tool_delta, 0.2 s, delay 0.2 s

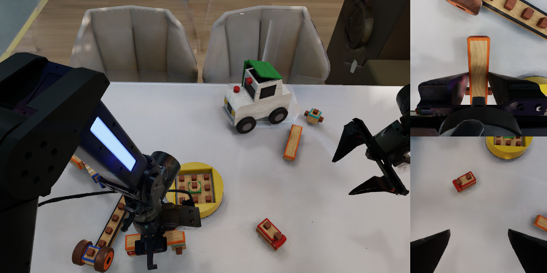R 285 527 341, -50 87 -7, -14 0 99, 77. L -111 646 255, -1 100 0, -13 0 99, 31. Camera 702, 0 76 64, 100 0 0

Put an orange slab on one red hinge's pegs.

R500500500500500500501 L499500509499500500520
